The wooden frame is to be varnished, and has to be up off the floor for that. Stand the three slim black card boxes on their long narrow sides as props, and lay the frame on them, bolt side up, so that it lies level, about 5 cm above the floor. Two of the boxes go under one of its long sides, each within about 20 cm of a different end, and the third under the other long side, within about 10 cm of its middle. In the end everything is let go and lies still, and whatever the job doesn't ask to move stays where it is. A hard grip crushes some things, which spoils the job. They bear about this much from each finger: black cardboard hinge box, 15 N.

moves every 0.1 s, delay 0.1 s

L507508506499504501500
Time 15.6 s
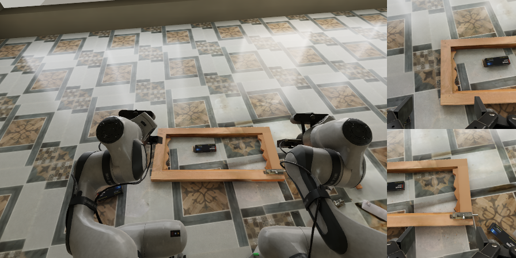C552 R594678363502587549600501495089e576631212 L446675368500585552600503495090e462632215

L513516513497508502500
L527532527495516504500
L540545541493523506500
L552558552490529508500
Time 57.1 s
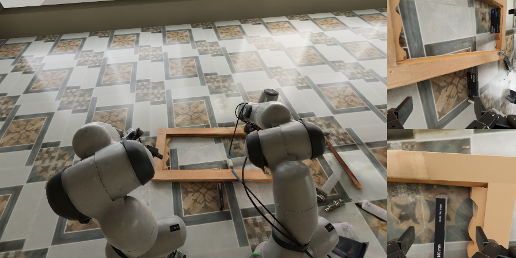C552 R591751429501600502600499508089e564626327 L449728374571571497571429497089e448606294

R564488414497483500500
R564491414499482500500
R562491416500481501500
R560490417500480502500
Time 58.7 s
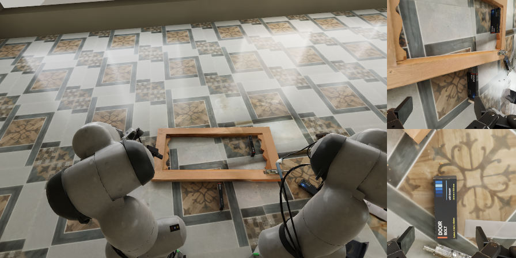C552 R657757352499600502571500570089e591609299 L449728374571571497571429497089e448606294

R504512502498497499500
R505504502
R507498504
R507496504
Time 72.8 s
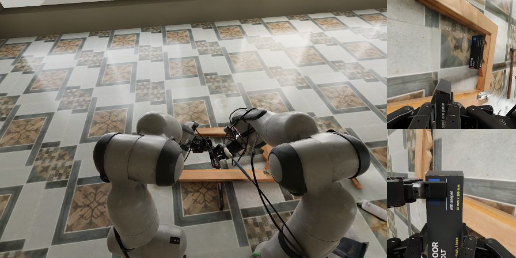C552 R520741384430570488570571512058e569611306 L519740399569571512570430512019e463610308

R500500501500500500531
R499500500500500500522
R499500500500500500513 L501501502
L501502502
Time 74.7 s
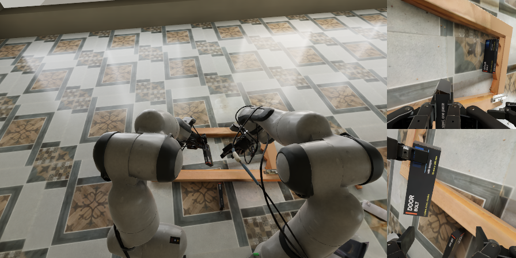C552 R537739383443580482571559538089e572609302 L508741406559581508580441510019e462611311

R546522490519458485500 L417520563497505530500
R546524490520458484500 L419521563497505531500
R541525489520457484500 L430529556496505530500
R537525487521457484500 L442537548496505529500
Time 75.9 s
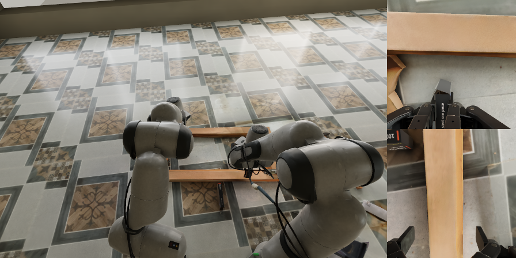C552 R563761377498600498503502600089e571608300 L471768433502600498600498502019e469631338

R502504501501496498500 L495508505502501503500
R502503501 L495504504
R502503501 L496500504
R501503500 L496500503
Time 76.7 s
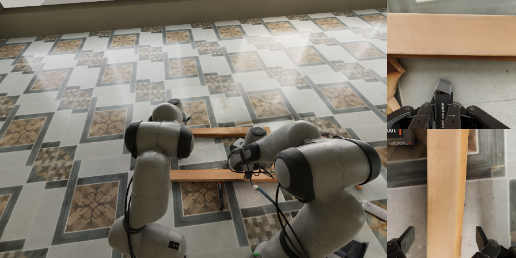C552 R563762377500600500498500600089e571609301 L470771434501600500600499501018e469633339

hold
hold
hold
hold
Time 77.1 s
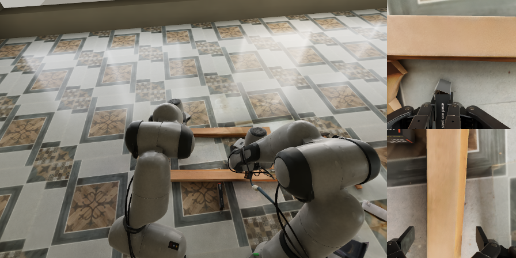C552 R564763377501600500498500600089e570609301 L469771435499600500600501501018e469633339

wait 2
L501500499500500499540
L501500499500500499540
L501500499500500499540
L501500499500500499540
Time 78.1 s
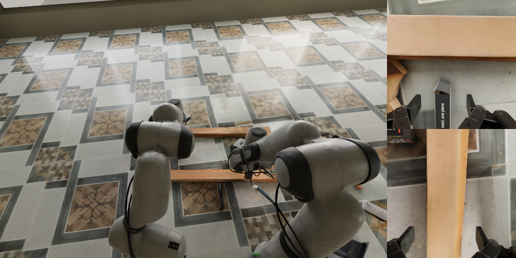C552 R564763377501600500498500600089e570609301 L469771434499600500600501501075e469633339

L501500499500500499510
hold
hold
hold
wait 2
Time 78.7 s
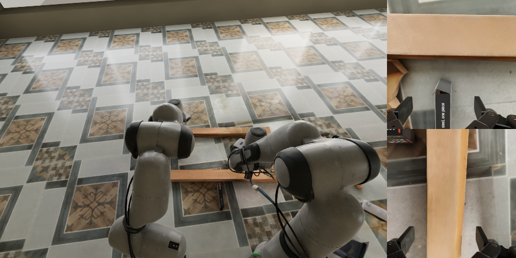C552 R564763377501600500498500600089e570609301 L469771434500600500600500501089e469633340

hold
hold
hold
hold
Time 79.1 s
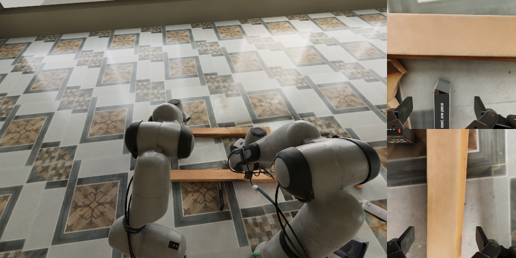C552 R564763377501600500498500600089e570609301 L470771434500600500600500502089e469633340

L500488500
L500477500
L502462502
L503450501
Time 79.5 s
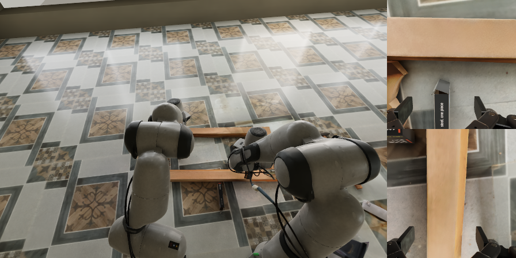C552 R564763377501600500498500600089e570609301 L470769435501600501600499501089e469632339

L507456503498488501500
L509466507497476502500
L514481513497464502500
L520493520497458502500
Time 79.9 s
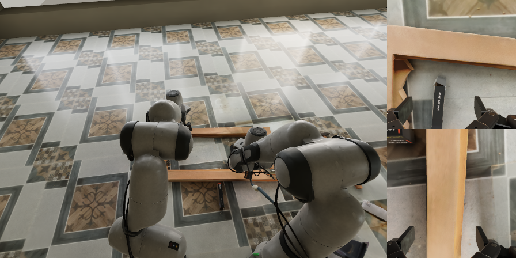C552 R564762377501600500498500600089e570609301 L473755438502600502598497518089e469628335

L524499525497454502500
L526503530497452503500
L524506532497451503500
L523507533497451503500
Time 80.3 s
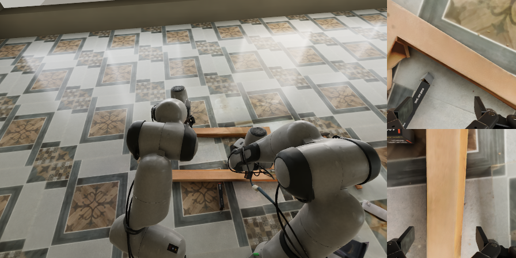C552 R564762377501600500498500600089e570609301 L480754442503600501583497556089e473631336

L520508530497451503500
L517508528498451503500
L516511527498453503500
L516514526498455503500
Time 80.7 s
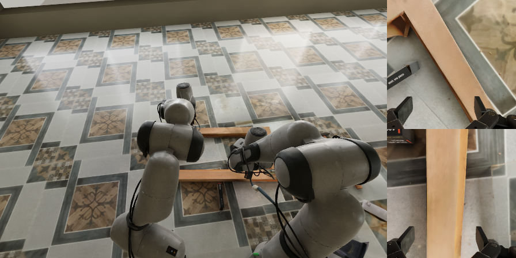C552 R564762377501600500498500600089e570609301 L487756450503600501541498591089e478638341

L512517521498462504500
L508520516498468504500
L504517511498476504500
L502514508498482504500
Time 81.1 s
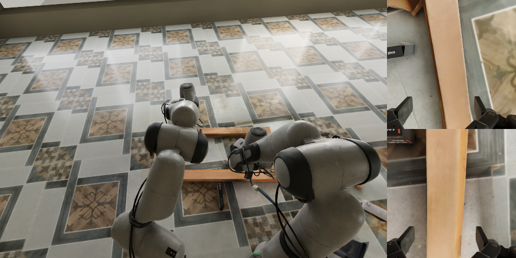C552 R564762377501600500498500600089e570609301 L490760453503600501511499599089e481643343

L501507506499489504500
L501503505499493503500
L501500504499496503500
L501500504499497503500
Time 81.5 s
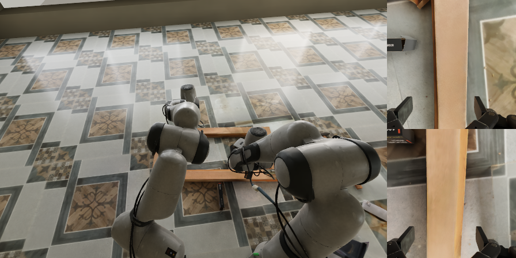C552 R564762377501600500498500600089e570609301 L490762454503600501501499600089e482646345

L500500504499498503500
L501501503499498503500
L501501503499498503500
L501502502
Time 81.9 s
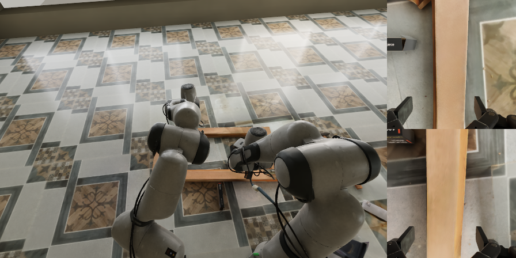C552 R564762377501600500498500600089e570609301 L490762455502600500499500600089e483647345

L500501502
hold
L498500500
L498499499
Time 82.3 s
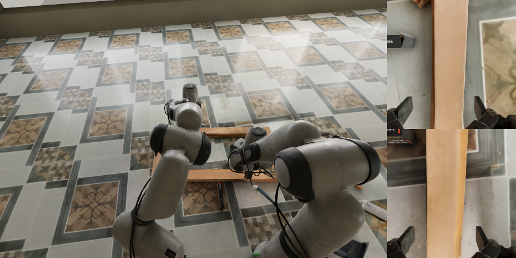C552 R564762377501600500498500600089e570609301 L490763455500600500498500600089e484648345

L499499499
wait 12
R500507499500501500500 L500506501
R500515498 L500514504
R500520499 L500520504
R500525501 L499525505
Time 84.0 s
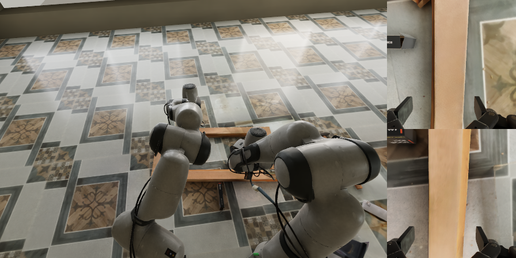C552 R564763376501600499498501600089e570609302 L490764455500600499498501600089e484649346

R501529504 L499527507
R502530506 L500527509
R503530507 L501526511
R504528508 L501525512503501501500
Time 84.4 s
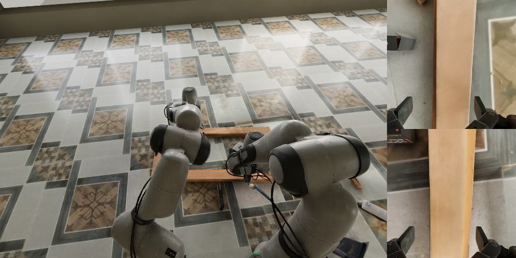C552 R563770374501600498500502600089e568611306 L490770454500600497498503600089e484652347

R504521509 L501519512503501500500
R504515510 L501513512503501500500
R503510512 L501508512503501500500
R502508512 L501506511503501500500
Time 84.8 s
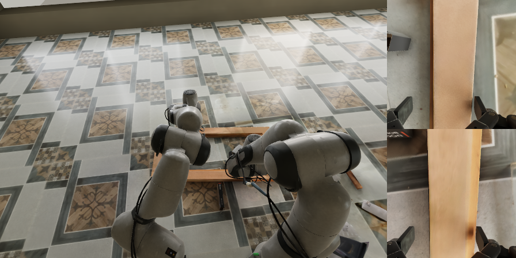C552 R563773374501600498500502600089e567613310 L490774454500600497498503600089e484654348

R502507512 L501505511
R502507510 L501506510
R502506506 L501506509
R501504503 L501505506
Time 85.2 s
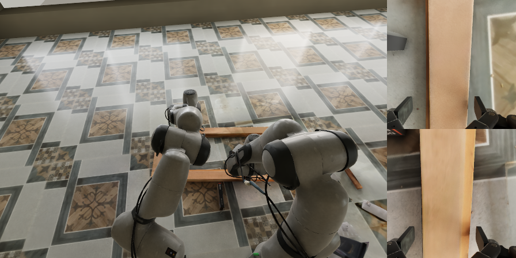C552 R564774376500600500499500600089e566614311 L490774455500600499498501600089e484654348

L501503504
L501501502
R499498499
R499498499
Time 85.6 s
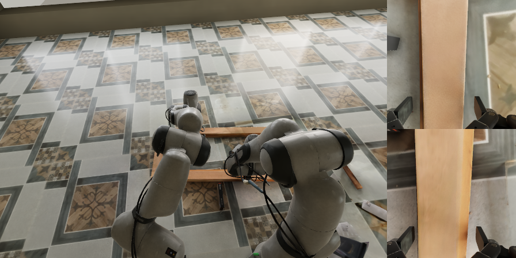C552 R564775377501600500499500600089e566615313 L490775457499600500499500600089e484656349

R500498499
R500498499 L500499498
R500498499 L500499498
R500498499 L500499498
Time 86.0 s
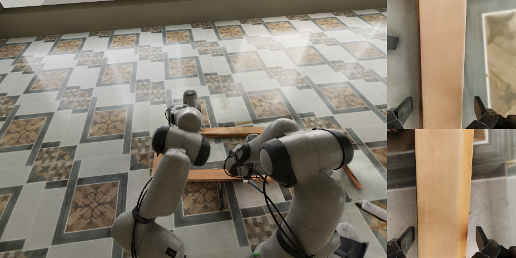C552 R564775377501600500499500600089e566615313 L490775457500600500499500600089e484656349

R500498499 L500499498
R500498499 L500499498
R500498499 L500499498
R500498499 L500499498
R500498499 L500499498
R500498499 L500499498
R500498499 L500499498
R500499498 L500499498
R500500498 L500499498
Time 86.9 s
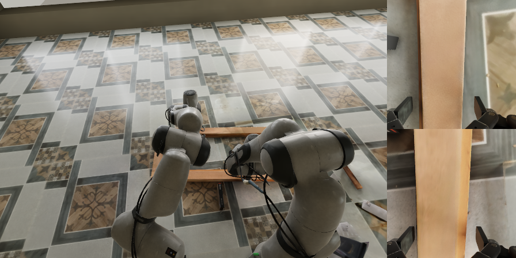C552 R564775377501600500499500600089e566615313 L490775457500600500499500600089e484656349

R500500497 L500499498
R500500497 L500499498
R500500497 L500499498
L500499498
R500500499500501500460 L500499498500499500460
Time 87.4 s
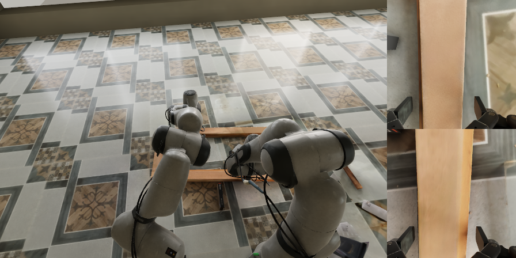C552 R564775377501600500499500600089e566614312 L490775457500600500499500600089e484656349

R500500500500501500460 L500499498500500500460
R500500500500501500460 L500499499500500500460
R500500500500501500464 L501500499500500500464
R500500501500501500472 L500500502501500500474
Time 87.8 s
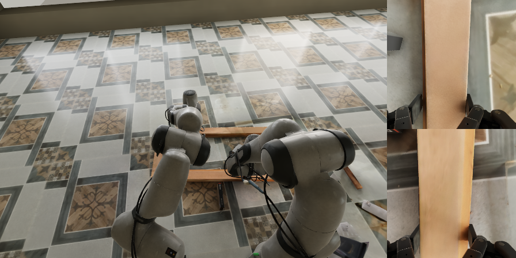C552 R564775376500600500499500600068e566614312 L490775456500600499499501600066e484655349

R500500501500501500472 L501500502501500500474
R500500501500501500472 L501500502501500500474
L501500502
L501500502
L501500502
L501500502
L501500502
L501500502
L501500502
L501500502
R500489501 L501489502
R500479501 L501479502
R500463501 L501463502
R500448501 L500448502
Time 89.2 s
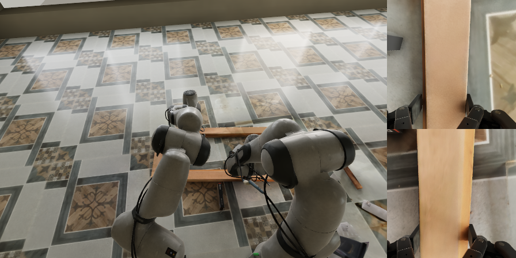C552 R564775376501600499500501600068e566614311 L490775456500600499499501600066e484655348

R498436502 L499435502
R497429501 L496426501
R496429494 L495425494
R496431488 L495427487
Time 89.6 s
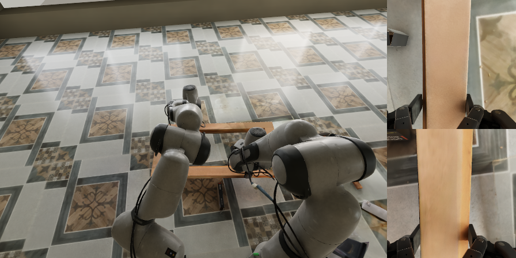C552 R565763377501600499501501600068e571609302 L491763457502600501499499600066e484649346

R497450473 L495446471
R498468460 L495464458498499502490
R499481462501497501490 L495477459498499502490
R500490459502497500490 L495485455498498502490
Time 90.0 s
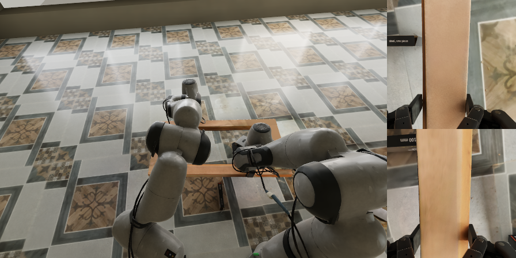C552 R564752370500600498503502600068e577605288 L492753451501600501500499600066e483640340

R501493462502496500490 L495487457
R500492468503496500490 L494484462
R500492473504496500490 L493481468
R499491479505496500490 L493478475502498502490
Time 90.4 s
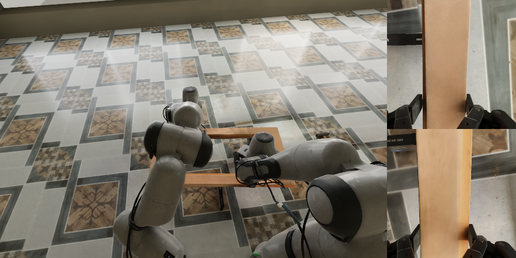C552 R564754356500600495503505600068e581604279 L492757437501600498500502600066e484633334

R499490485505497500490 L493477480502498502490
R499490489505497500490 L494476485502498502490
R499489494505497500490 L494476490502498501490
R500489498505497500490 L494476494
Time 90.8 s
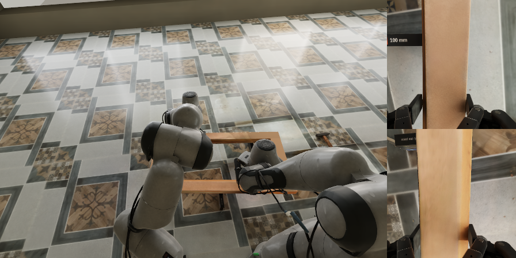C552 R564755350500600496503504600068e583604274 L492758431501600498500502600066e484629330

R500489500505497500490 L494477496
R500490501505497500490 L495477497
R500490501505497500490 L495477497
R500490501505497500490 L496477498
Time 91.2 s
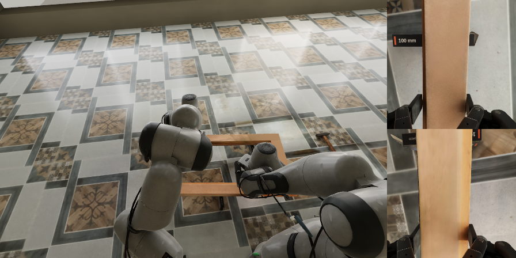C552 R564755347500600496502504600068e583604271 L492758427501600498500502600066e483627328

R500489504505497500490 L495476501
R499488507505497500490 L495476504
R499488510505497500490 L495475507
R499488511505497500490 L495475508
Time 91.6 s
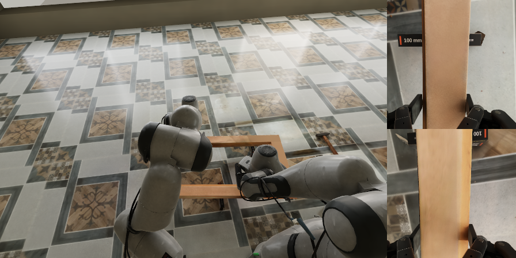C552 R564755345500600496502504600068e584604269 L492758425501600498500502600066e483625327

R499488511505497500490 L495475509
R499488511505497500490 L496476509
R500490510504497500490 L496478507
R500492507503497500490 L496485505
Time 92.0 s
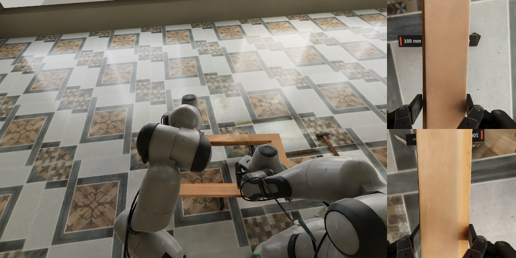C552 R564753346500600498502502600068e585604268 L491754427501600501500499600066e482624326

R500496504502497500490 L496493501
L497500498497499501490
L498503498497499501490
R500502498 L500504499
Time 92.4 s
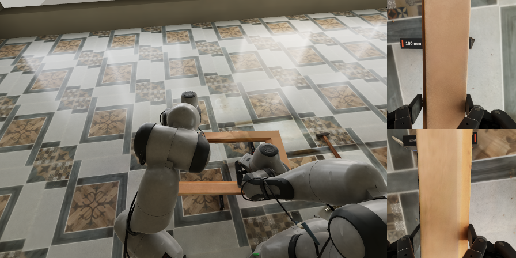C552 R564752348500600501501499600068e585604266 L490751427500600501498499600066e481623325

R500502498 L501503501
L502503502
L502502503
L502502504
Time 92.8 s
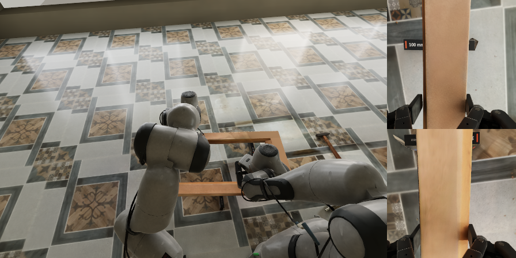C552 R564752347500600500500500600068e585604266 L490752426500600500498500600066e481623325

L502502503
L501501503
L501501503
L500501503
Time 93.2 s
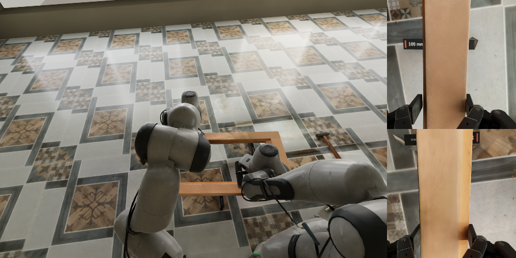C552 R564752347500600500500500600068e585604266 L490752427499600499498501600066e482624326

L500501503
R500505500 L500504503
R499508500 L500508503
R499512500 L500512503
R500515500 L501515503
R500516500 L501516503
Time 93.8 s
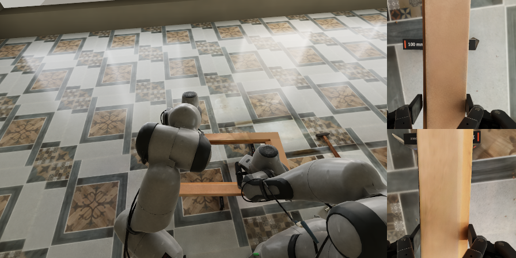C552 R564754347500600501500499600068e585604268 L490754426499600498498502600066e482624326

R500516501 L501517504
R499516501 L501516504
R499515501 L501516505502501498490
R498512501 L500512505502501498490
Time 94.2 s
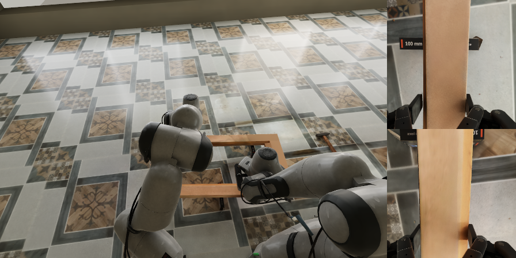C552 R565758347500600501499499600068e583604273 L490758426498600498498502600066e483626328

R498511501 L500511505502501498490
R497510501 L500510505503501498490
R497510501 L500510505503501498490
R497510501 L500510505503501497490
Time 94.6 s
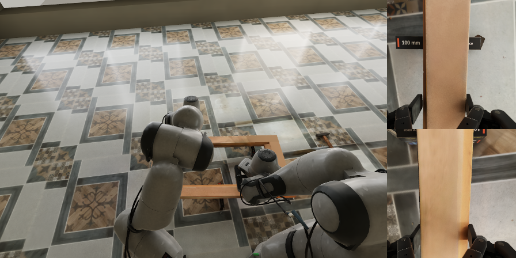C552 R565761347500600501499499600068e581604277 L491761426498600497498502600066e484628329

R497511501 L500512505503501497490
R497510501 L500510505503501497490
R497507501 L499508505503501498490
R497506501 L500507505503501498490
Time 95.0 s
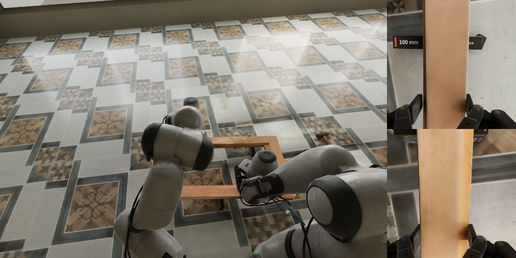C552 R565762347500600501499499600068e580604280 L491762426498600497498503600066e484628330

R497506501 L500507505503501498490
R497506501 L500507505503501498490
R497506501 L500507505503501498490
R497506501 L500507505503501498490
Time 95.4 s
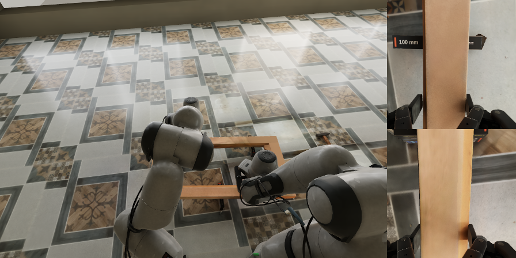C552 R565762347500600501499499600068e580604280 L491762426498600497498503600066e484628330

R497506501 L499507505503501498490
R498506501 L500507504
R498505501 L500507504
R498505501 L500507504
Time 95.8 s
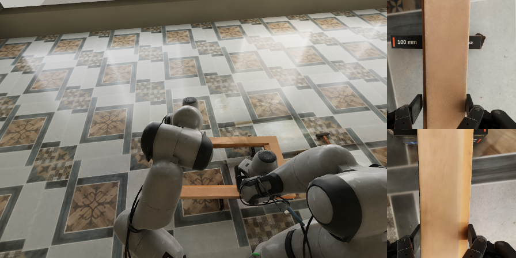C552 R565762347499600501499499600068e580604280 L491762426499600498498502600066e484628330

R498505501 L500507504
R498505501499501499522 L500507504502500500524
R498505501499501499522 L500506504502500500524
R498505501499501499522 L500506504502500500524
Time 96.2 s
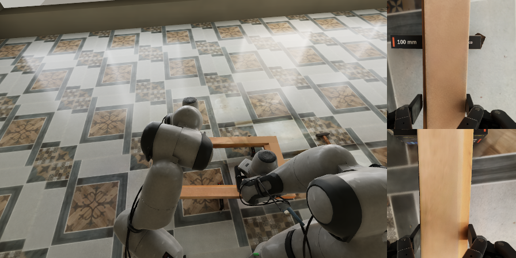C552 R564762348499600501499499600072e580604280 L491762427500600498498502600070e484628330

R501506498498502499514 L499508499501500500516
R504507496497502499505 L499509494499500500506
R504505496498502499500 L499510490
R503503497 L500509489
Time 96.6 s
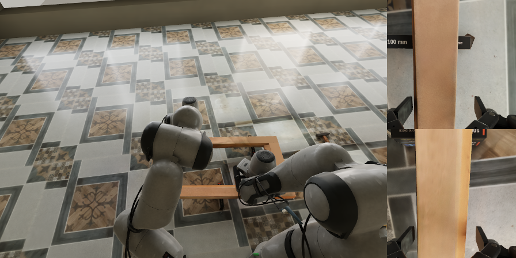C552 R564763348500600500498500600089e579604282 L491762430500600502498498600090e484629330

R502501498 L500508489
L500508490
L500508490
L500508490
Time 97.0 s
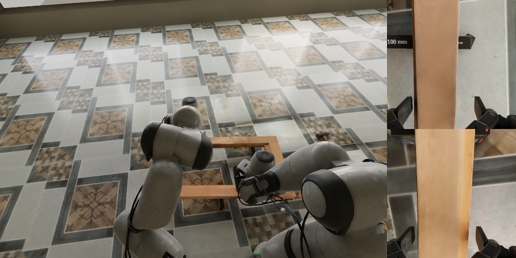C552 R564764347500600500499500600089e579604283 L491762430500600502498498600090e484629330

L500508490
L500508490
L500508490
R500491500 L500501490
R500484500 L500494490
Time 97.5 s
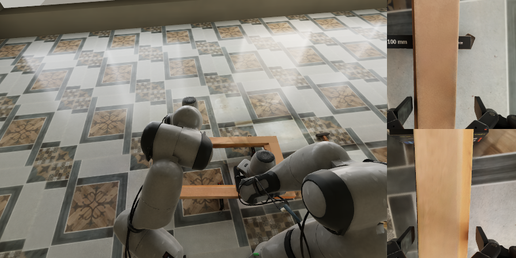C552 R564764348500600500500500600089e579604282 L491762430500600502498498600090e484629330

R499477499 L500486490
R500472498 L500479490
R500462497 L500466490
R500455497 L499454489
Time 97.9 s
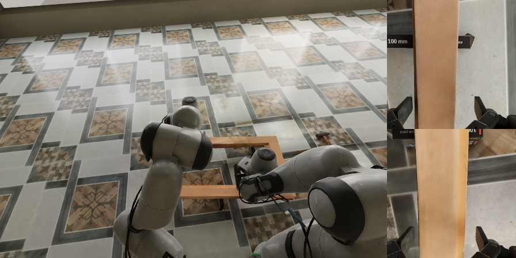C552 R564759348500600500500500600089e582604275 L491760430501600502498498600090e483627329

R501441496 L497438489
R501430496 L496426488497500502500
R501430495 L496427487497500502500
R501434495 L496432487498499502500
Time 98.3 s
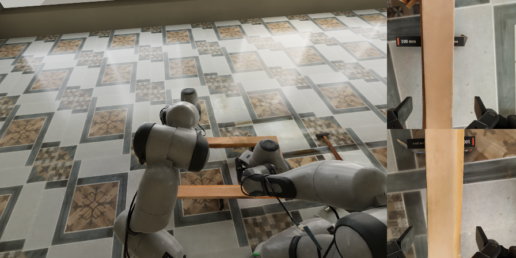C552 R564745349500600499500501600089e587605260 L492746431502600502499498600090e480623325

R502450493 L496450486498499502500
R502464493 L495464486497499503500
R502480493 L495480486497499503500
R502490494 L495489488497499504500
